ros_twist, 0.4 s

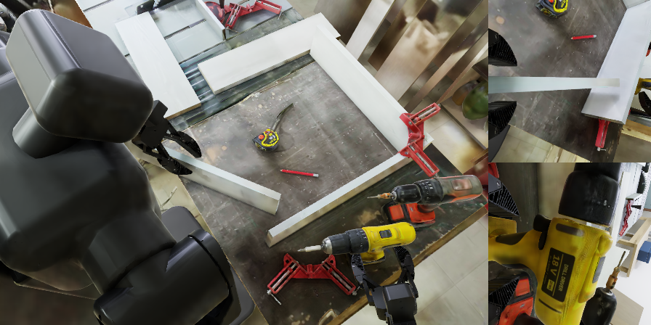R 395 -377 94, 57 70 -42, 82 -49 30, 74. L 194 72 111, 32 -65 -69, -90 -44 -1, 43. Camera 52 -307 950, 27 32 -91, 77 -64 0

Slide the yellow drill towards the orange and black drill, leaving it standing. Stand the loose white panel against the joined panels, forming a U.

right_twist: {linear: {x: 0.010, y: 0.011, z: -0.006}, angular: {x: 0.00, y: 0.00, z: 0.00}}
right_gripper: {position: 0.073}
left_twist: {linear: {x: -0.001, y: -0.002, z: -0.016}, angular: {x: 0.00, y: 0.00, z: 0.00}}
left_gripper: {position: 0.042}
